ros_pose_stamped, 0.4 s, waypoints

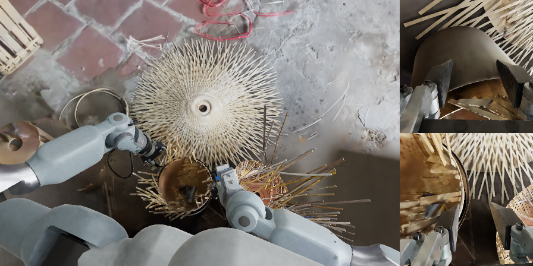R 283 69 217, 33 30 -90, 67 -75 0, 37. L 292 278 140, 5 -39 -92, 83 -50 26, 49. Camera 96 63 1187, 31 13 -94, 37 -93 0
right_pose: {position: {x: 0.2832, y: 0.0690, z: 0.2169}, orientation: {x: -0.910, y: -0.346, z: -0.213, w: 0.082}}
right_gripper: {position: 0.0365}
left_pose: {position: {x: 0.2918, y: 0.2778, z: 0.1398}, orientation: {x: 0.863, y: 0.465, z: -0.069, w: 0.187}}
left_gripper: {position: 0.0489}

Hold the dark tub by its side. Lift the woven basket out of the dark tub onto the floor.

right_pose: {position: {x: 0.2834, y: 0.0830, z: 0.2134}, orientation: {x: -0.905, y: -0.365, z: -0.205, w: 0.080}}
right_gripper: {position: 0.0357}
left_pose: {position: {x: 0.2899, y: 0.2735, z: 0.1255}, orientation: {x: 0.862, y: 0.466, z: -0.068, w: 0.187}}
left_gripper: {position: 0.0501}
